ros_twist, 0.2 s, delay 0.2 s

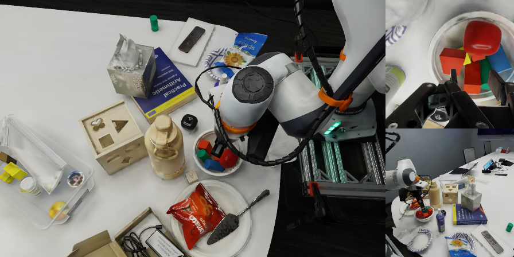R 335 140 107, 7 -12 -99, 42 91 -8, 46. Camera 398 478 848, 2 -45 -89, -100 -5 0

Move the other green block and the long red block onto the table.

twist: {linear: {x: 0.015, y: 0.022, z: -0.072}, angular: {x: 0.07, y: 0.20, z: 0.35}}
gripper: {position: 0.034}
